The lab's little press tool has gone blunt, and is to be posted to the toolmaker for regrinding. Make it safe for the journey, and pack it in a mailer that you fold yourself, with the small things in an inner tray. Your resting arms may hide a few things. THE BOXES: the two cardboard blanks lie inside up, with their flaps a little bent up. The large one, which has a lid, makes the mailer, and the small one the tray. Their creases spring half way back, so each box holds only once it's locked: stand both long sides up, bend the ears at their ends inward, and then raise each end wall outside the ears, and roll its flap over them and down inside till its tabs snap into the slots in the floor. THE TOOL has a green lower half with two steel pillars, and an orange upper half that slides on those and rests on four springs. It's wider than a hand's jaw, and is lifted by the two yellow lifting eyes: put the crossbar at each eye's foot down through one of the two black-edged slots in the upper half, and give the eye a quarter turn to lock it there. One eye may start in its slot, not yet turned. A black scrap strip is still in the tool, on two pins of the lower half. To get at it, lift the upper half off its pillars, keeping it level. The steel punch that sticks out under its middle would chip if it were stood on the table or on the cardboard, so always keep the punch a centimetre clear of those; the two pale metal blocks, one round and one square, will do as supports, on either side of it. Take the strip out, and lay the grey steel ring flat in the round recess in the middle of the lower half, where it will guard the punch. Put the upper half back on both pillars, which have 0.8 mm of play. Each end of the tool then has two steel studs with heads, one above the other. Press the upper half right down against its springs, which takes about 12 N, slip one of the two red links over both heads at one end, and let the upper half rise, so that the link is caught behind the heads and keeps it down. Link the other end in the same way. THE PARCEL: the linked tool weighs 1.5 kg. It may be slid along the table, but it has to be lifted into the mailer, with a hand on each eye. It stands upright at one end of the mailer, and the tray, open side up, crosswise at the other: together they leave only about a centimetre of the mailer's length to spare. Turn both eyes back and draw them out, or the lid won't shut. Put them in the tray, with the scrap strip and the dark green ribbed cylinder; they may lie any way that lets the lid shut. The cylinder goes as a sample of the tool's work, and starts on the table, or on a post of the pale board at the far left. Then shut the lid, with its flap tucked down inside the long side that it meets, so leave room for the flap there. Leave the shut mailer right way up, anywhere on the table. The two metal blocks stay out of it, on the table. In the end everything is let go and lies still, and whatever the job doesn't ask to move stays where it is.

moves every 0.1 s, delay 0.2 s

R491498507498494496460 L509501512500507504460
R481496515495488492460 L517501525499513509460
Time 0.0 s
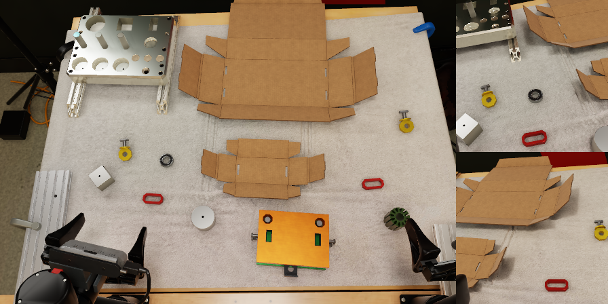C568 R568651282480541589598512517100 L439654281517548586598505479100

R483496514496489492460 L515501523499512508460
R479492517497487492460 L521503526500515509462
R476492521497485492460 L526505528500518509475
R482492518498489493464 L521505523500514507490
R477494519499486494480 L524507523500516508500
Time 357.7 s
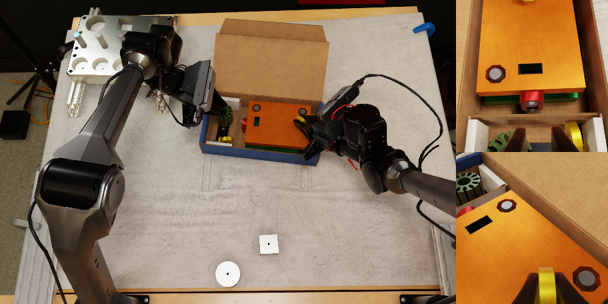C568 R522694345442549565574499567008 L482685348569572490487499401015

R504504498499516500492 L502502506498501485500
R504504498498518500492 L502503504498501490500
R504504497498521500492 L500504501498500496500
R504504497498524500492 L500504500
R504504497499525500492 L500504500
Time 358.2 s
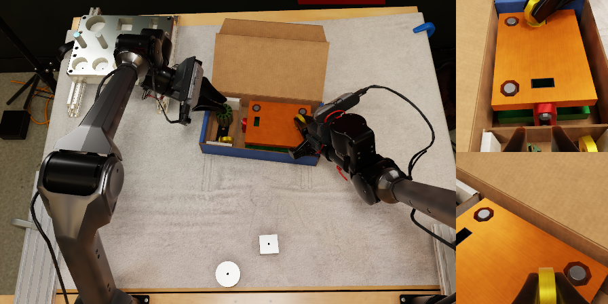C568 R522694346459549577588499547008 L482685351581558489486501401015

R504504497498525500492 L501504499
R504504498498525500492 L501504500
R504504500498526500492 L501503500
R504504500499526500492 L500502500
R504504501499526500492
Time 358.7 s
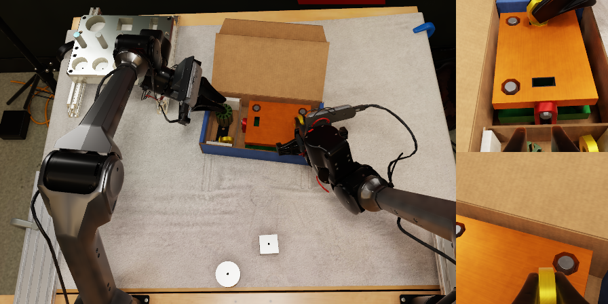C568 R523694346486550586599500516008 L482685351581557489486500401015

R504504500499525500492
R504503500499517499492
R503502499499510499492
R502502498499504499492
R502502498500503499492
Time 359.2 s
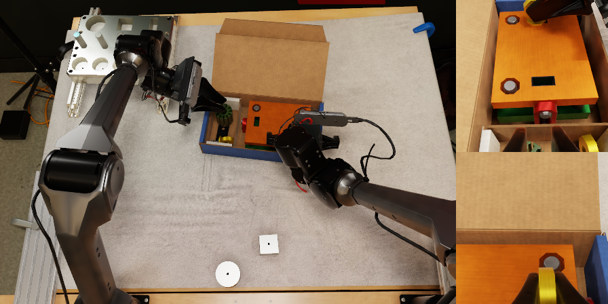C568 R524693346508550586600500490008 L482686351581557489486500401015

R502502498500502498492
R502502498500502498492
R502502498
R502502499
R502503499
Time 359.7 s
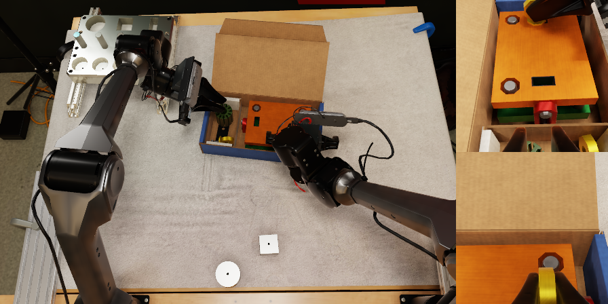C568 R524693346510550586599500489008 L482686351581557489486500401015

R502503500
R502502500
R502502500
R502502500
R502502500
R501502500
R501502499
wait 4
R500500500
R500500500
hold
R500499501
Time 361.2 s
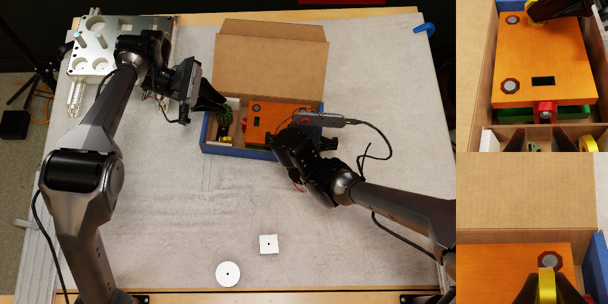C568 R524694346511550586599499488008 L482686351581557489486500401015

R500498502
R500496502
R499495503
R499492502
R499490502
R500490501
R499487502
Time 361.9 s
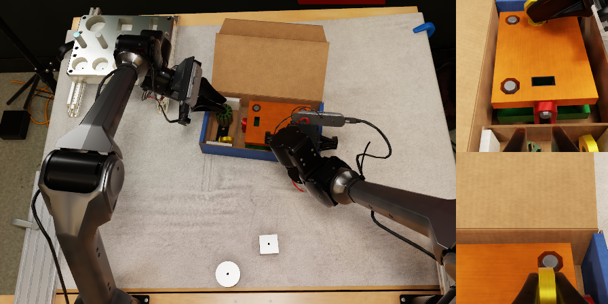C568 R524694346512551585599498488008 L482686351581557489486500401015

R499485502
R499487502
R499486501
R499485501
R499486501
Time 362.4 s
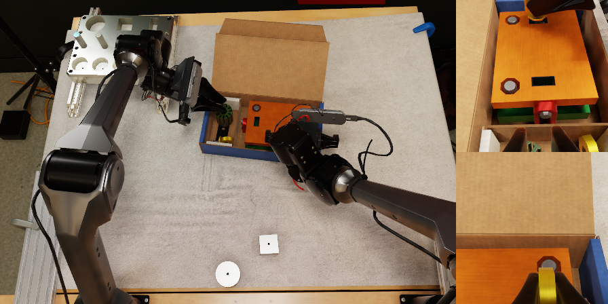C568 R524691346512551585599498488008 L482686351581557489486500401015

R499489501
R499492502
R499493502
R499493502
R499494501
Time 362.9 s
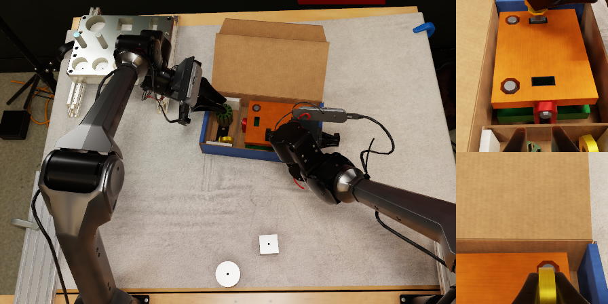C568 R524689346512551585599498488008 L482686351581557489486500401015

R500496501
hold
hold
hold
hold
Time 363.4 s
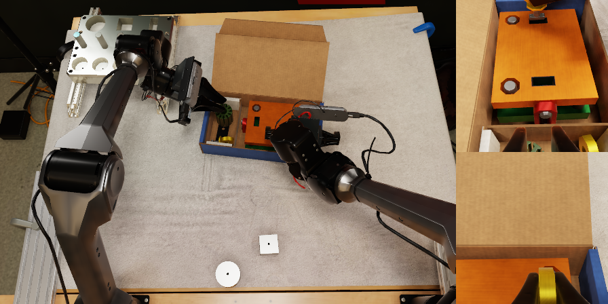C568 R523688346511550586599499488008 L482686351581557489486500401015

R495496501498497498492 L495498514500495498486
R490491501495494497492 L490496528501490496486
R486488500493492495492 L487494539501487495500
R489492499494493496492 L489495531502490497500
R488499498493492495492 L490497532502490497500
R486504497491489494492 L488498535502489496500
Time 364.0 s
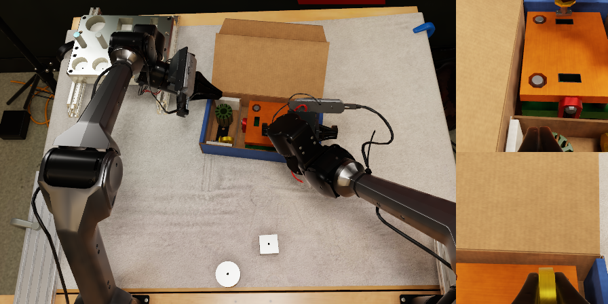C568 R521684347509553584600496492008 L479685358584555496496499400000

R482505497490487493492 L488499542502487495500
R481506497489486493492 L487503544502485495500
R481508497489486492492 L484507545502484495500
R481510497489485492492 L485509545502485495500
R481511497489485492492 L485511544502485495500
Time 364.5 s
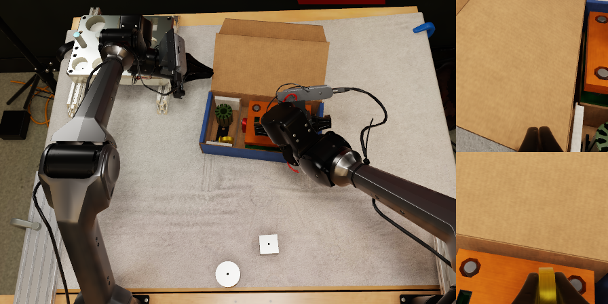C568 R515682347501561579599489507008 L474686375585550514516500401000

R481510497489485493492 L486512544502485495500
R482510497490485493492 L486512544503485495500
R480510496489482492492 L490507531503490497500
R477510497488480492492 L494503518503494499500
R476510497487478492492 L497499508503497501500
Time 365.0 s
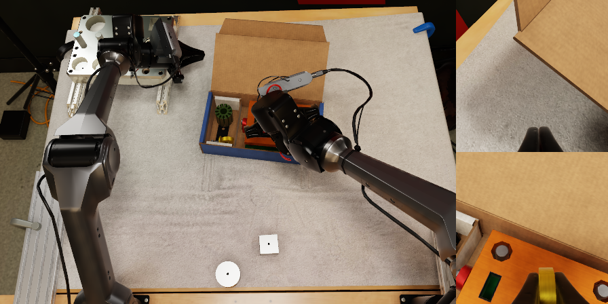C568 R509683347494570571595483525008 L469691389585544529534497406000

R476510497487478492492 L498497505502498501500
R477510497487477492492 L499498504
R477510496487477493492 L499498503
R477510496488476494492 L500498503
R477510496488476495492 L500498502
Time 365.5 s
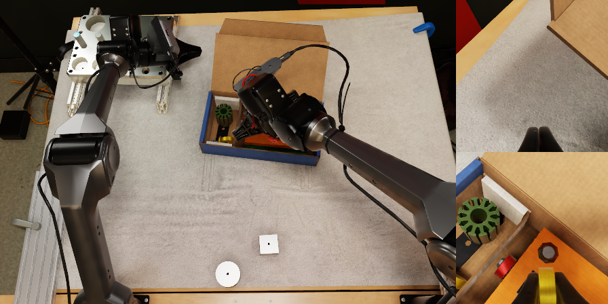C568 R498685347482582555580480556008 L467692392584544533538498407000

R477509496489476495492 L500498501
R477509496489476496492 L501498500
R477509495489475497492 L501498500
R477509495489475497492
R485508495492482498492
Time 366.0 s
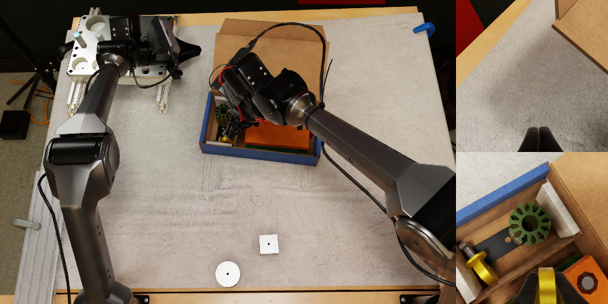C568 R489686347472589536557485580008 L467692393583544534538499408000

R487508495493484499492
R487508496493485500492
R486507496493484500492
R491507496494489500492
R493506495495490500492
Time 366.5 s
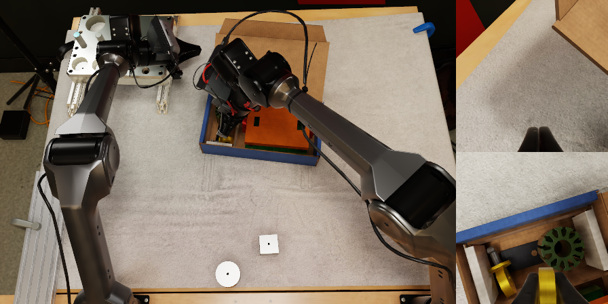C568 R482686347467592522537492592008 L467692393583544534538499408000

R493506496495491500492
R491505496495490500492
R491506496495489501492
R491506496495489501492
R494506496495492501492
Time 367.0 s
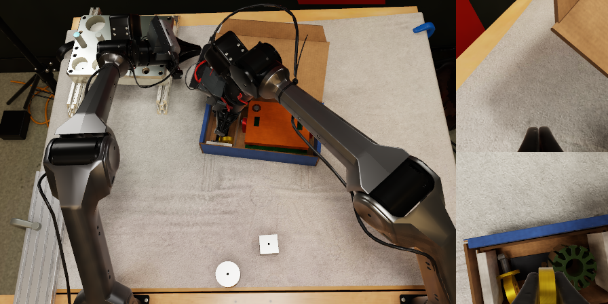C568 R479687347464592514526495596008 L467692393583544534538499407000

R497506496496495500492
R500505496497497500492
R500505497497498500492
R499505497
R499504497
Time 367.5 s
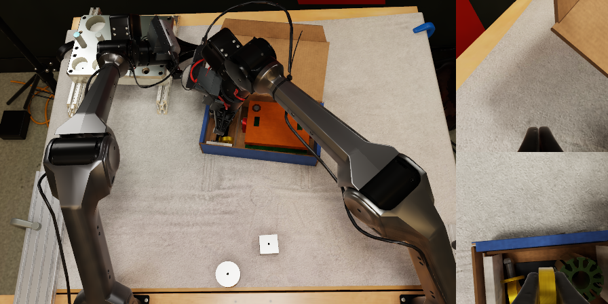C568 R478687347464593510520497598008 L467692393583544534538499407000

R500504497
R500503498
hold
hold
R500509500
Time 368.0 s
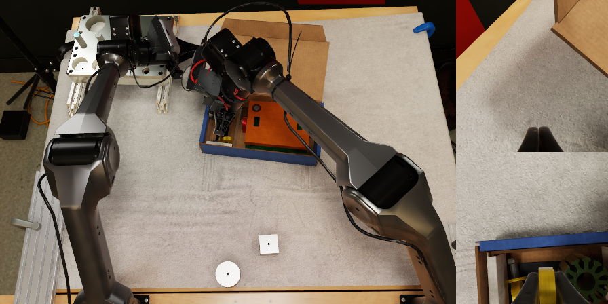C568 R477688346463593508519500598008 L467692393583544534538499407000

R501516500
R501522500
R500524501
R498523502
R498523503
R498523503
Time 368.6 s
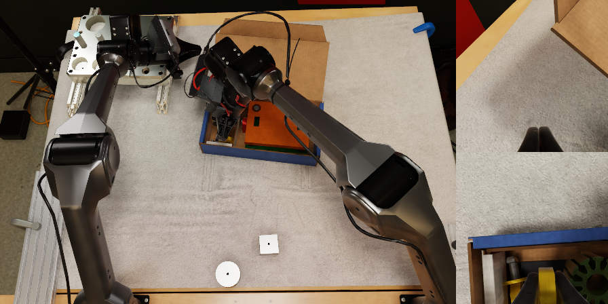C568 R478695345464593506519501598008 L467692393583544534538499407000

R498522502
R499514502
R499508501
R499502501501500501514
R499502501501500501506
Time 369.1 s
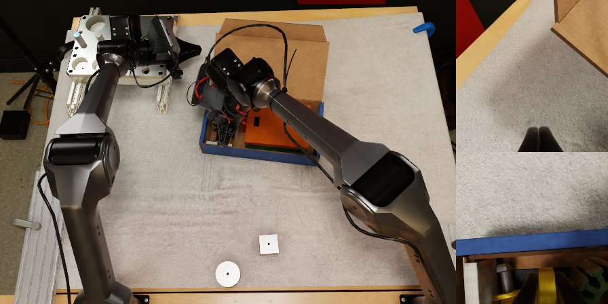C568 R478702346464593507519501598008 L467692393583544534538499407000

hold
hold
hold
hold
hold
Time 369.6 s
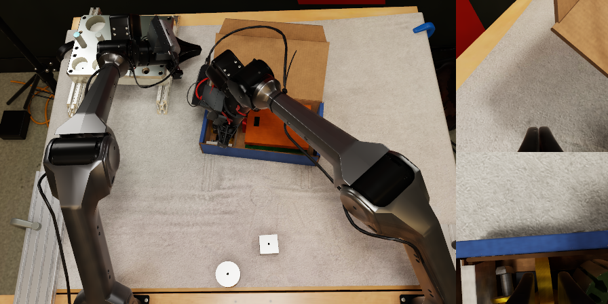C568 R478703346463593507519500598014 L467692393583544534538499407000

R500498501
R500498500
R501498503
R502498505
R503497507
R503497509
R504498510
R505501510
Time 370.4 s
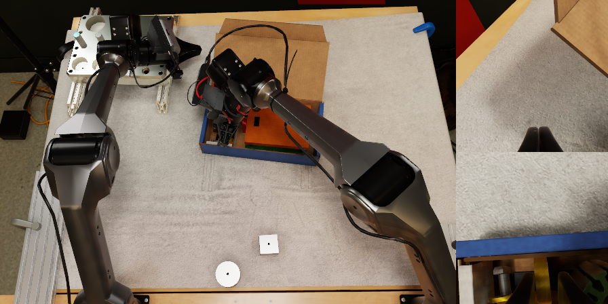C568 R478702347462592508519499598014 L467692393583544534538499407000

R504502507
R503503505
R503497502
R503491501
R503481501
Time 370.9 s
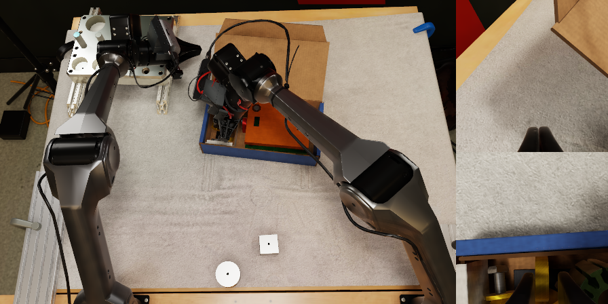C568 R478701348462592507518500598014 L467692393583544534538499407000

R502472501
R502466500
R501464499
R502475499
R502487499
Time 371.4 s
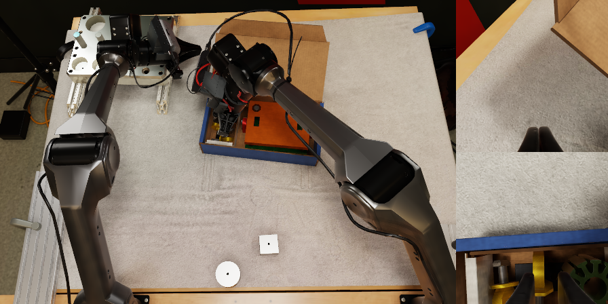C568 R478694349462592507519500598014 L467692393583544534538499407000

R502496499
hold
hold
hold
hold
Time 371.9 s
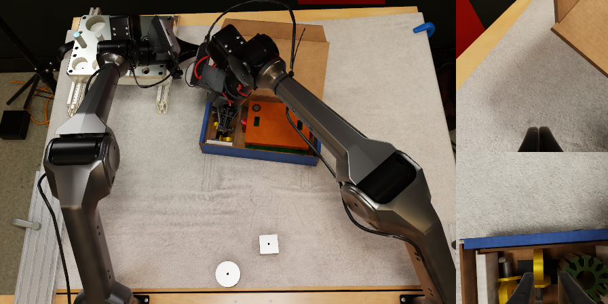C568 R478689349462592508519500598014 L467692393583544534538499407000

hold
R500502500
R500502500
R500502500
hold
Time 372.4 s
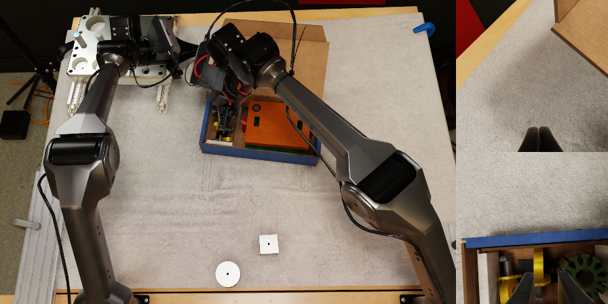C568 R479688349462592507519500598014 L467692393583544534538499407000

hold
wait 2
R513501497502501507486
R525502495504501514486
R534501495506502520500
R535496498508502524500
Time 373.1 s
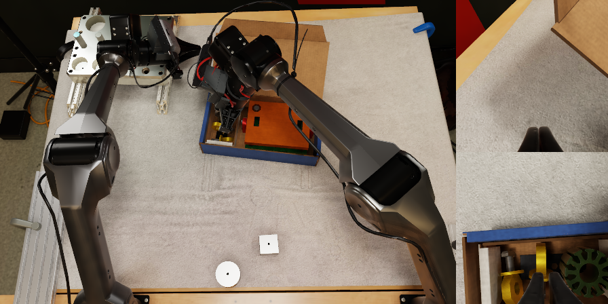C568 R481690347461592507520501598001 L467692393583544534538499407000

R534493497509501524500
R534493495509500524500
R534494494509500524500
R534494493509500524500
R535494493509500524500
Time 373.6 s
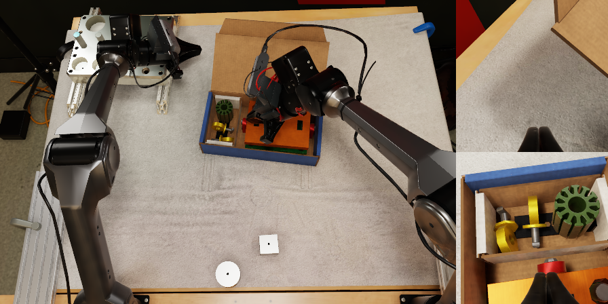C568 R497691345438577516525500597000 L467692393583544534538499407000

R535494492509500524500
R536494491508500524500
R536494491508500524500
R523493493506499516500
R521493493506499515500
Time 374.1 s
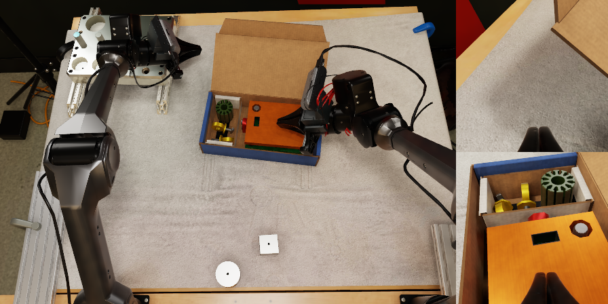C568 R513692342418552525529499596000 L467692393583544534538499407000

R520493493506499514500
R522495491505499514500
R515497493504499510500
R512499493503499509500
R510501492502499508500
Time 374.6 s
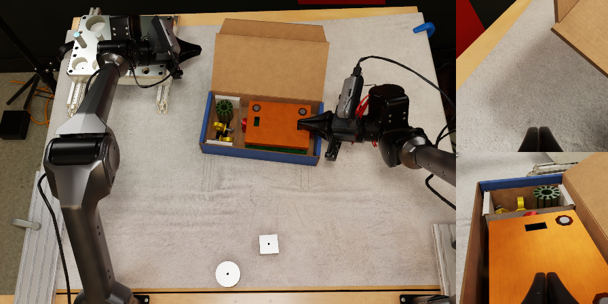C568 R523690341410533530531498595000 L467692393583544534538499407000

R511502492501499508500
R510501493501499507500
R509501493501499506500
R508501493501498505500
R508502493501498505500
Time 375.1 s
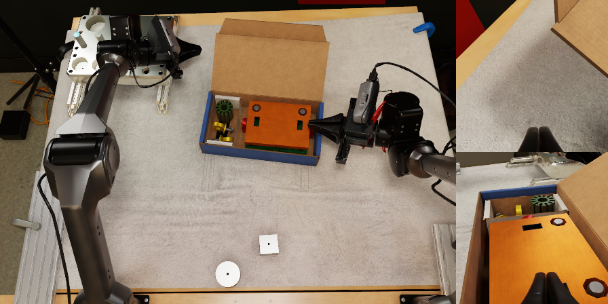C568 R528689340408523532532498595000 L467692393583544534538499407000

R508502492501498505500
R505502493500499504500
R502501493
R500501494
R500502494
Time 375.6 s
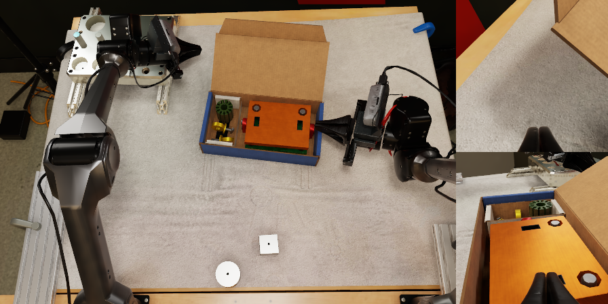C568 R530689340407518532532498595000 L467692393583544534538499407000

R499502494
R500502494
R500502495
R500501497
hold
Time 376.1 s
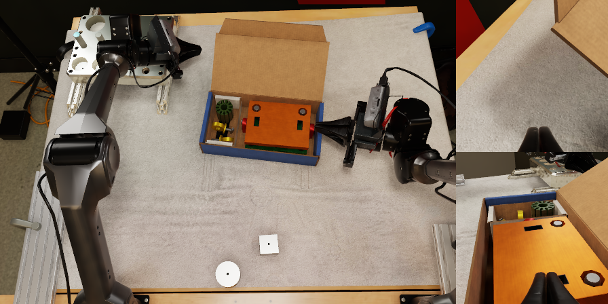C568 R530689339407517531532499595000 L467692393583544534538499407000

hold
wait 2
R499503501 L514502498
R498506501 L528505496
R497508501 L539506494
R496508502 L545507492
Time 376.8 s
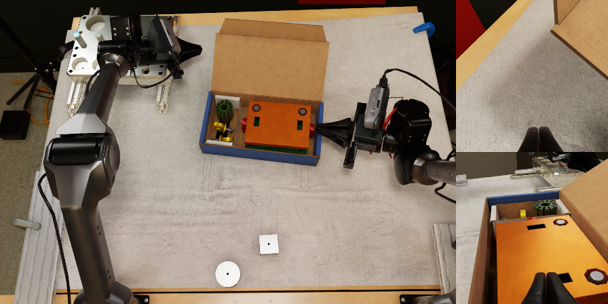C568 R530690338406517531531500595000 L470692393583544534538499408000

R496508501 L535494488
R497507500499500499500 L523481486
R498507499498501499500 L509469483
R498508498497501499500 L503463480
R498508498497501499500 L502470481500501500500
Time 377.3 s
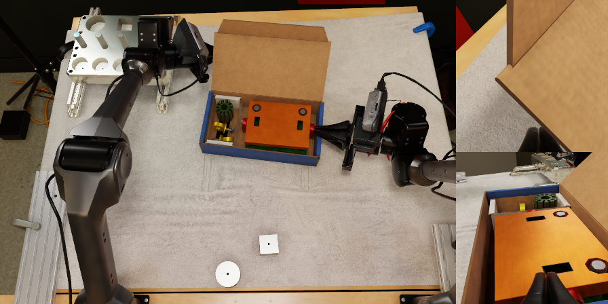C568 R530693338406517531531500595000 L482690389583544534538499408000

R498508498497501499500 L500476474499506501500
R498508498497501499500 L499480467498510503500
R498508498497501499500 L499486467498511503500
R498508498497501499500 L498487462498513503500
R498508498497501499500 L497487459497514503500
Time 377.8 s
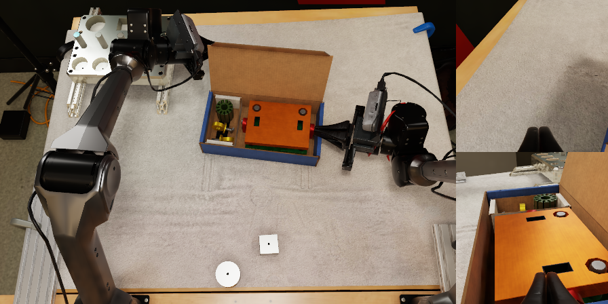C568 R530693338406517531531500595000 L481676381584545531534501406000

R498507497497500499500 L497489463497513502500
R498507498 L497491463501511505500
R498507498 L496493464505509508500
R498506498 L499497467509506512500
R498506498 L503503471511503516500
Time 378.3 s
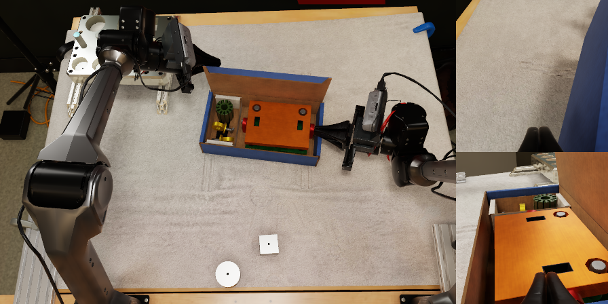C568 R530693338406517531531500595000 L480670367585550517519502402000

R498507498497500499500 L506508473512501517500
R498507498497500499500 L507509476514500518500
R498506498 L507510478515500518500
R498506498 L507511479515499518500
R498506498 L506513479515499518500
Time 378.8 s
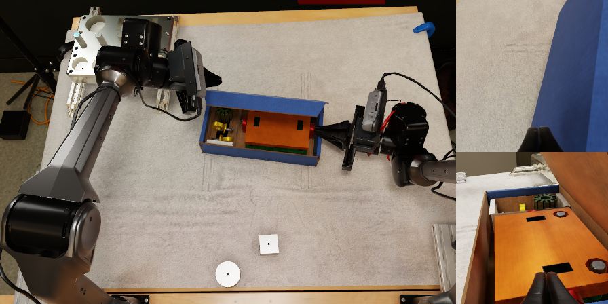C568 R530693338406517531531500595000 L481669355573564524512523403000

R498507498 L506514479515499518500
R498507498 L510516479515499518500
R498506498 L514517479515499517500
R498506498 L518519480515499517500
R498506498 L520520482515499518500
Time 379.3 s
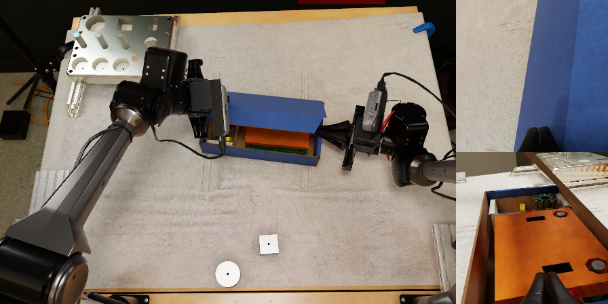C568 R530693338406517531531500595000 L485673345554573541503547412000

R498506498 L521523483515498518500
R498507498 L521525483515498518500
R498506498 L517519475510498512500
R498506498 L513512466504499507500
R498507498 L508507469
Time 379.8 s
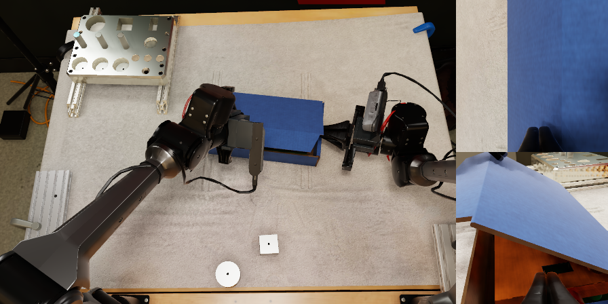C568 R530693338406517531531500595000 L494679339538574556491563423000

R498506498 L502509474
R498506498 L497513478
R498507498 L495515485
R498507498 L496515492
R498506498 L498514498
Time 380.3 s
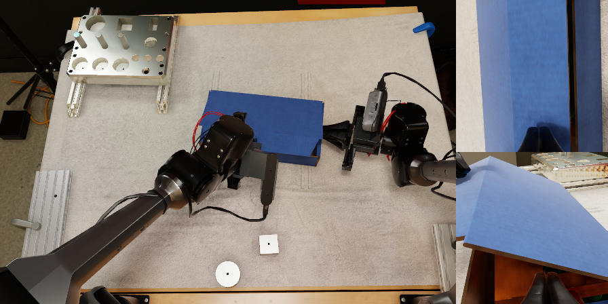C568 R530693338406517531531500595000 L497682327535574557489564424000

R498506498 L498514500
R498506498 L499517503
R498507498 L499521505
R498507498 L499520509500498501500
R498506498 L498516511
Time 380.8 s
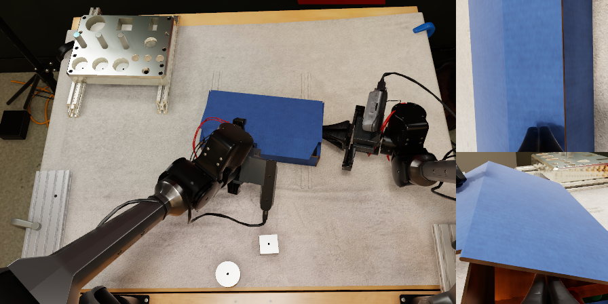C568 R530693338406517531531500595000 L497684327536573558489565425000

R498506498 L498515511500498501500
R498507498 L497513510
R498507498 L497513511
R498506498 L497514513
R498507498497500499500 L497514513
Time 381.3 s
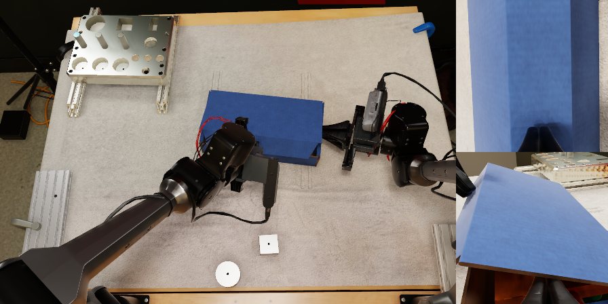C568 R530693338406517531531500595000 L498686329537572559490566426000

R498506498 L497513513
R498506498 L497512514
R498506498 L497511513
R498507498 L496507512
R498507498 L496504511
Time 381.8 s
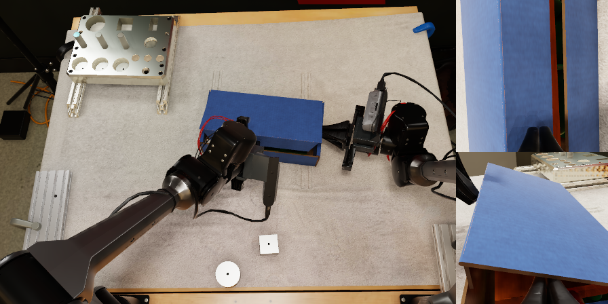C568 R530693338406517531531500595000 L499688330537573558489565425000

R498507498 L496502511502498501500
R498506498 L496502511502498500500
R498506498 L496502511502498500500
R498507498 L496502511502497500500
R498507498 L496502511502497501500
R498506498 L496502511502497500500
